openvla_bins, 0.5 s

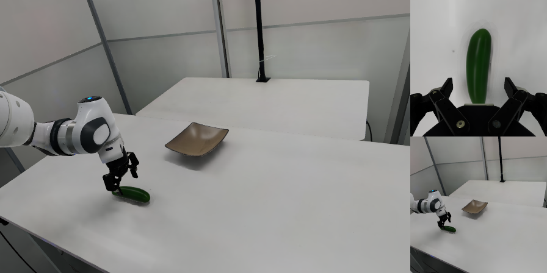R -277 180 972, 17 83 53, -39 55 -74, 89. Camera 677, -18 -83 -53

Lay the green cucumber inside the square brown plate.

129 132 130 128 128 128 255
